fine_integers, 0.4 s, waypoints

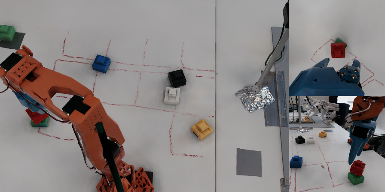R 124 187 76, 1 -4 -100, 77 64 -2, 45. Camera -212 -52 763, 47 4 -88, 8 -100 0
12374,18657,7553,13311,28194,-467,4548

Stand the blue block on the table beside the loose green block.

20832,12295,6991,20419,23445,-126,4594
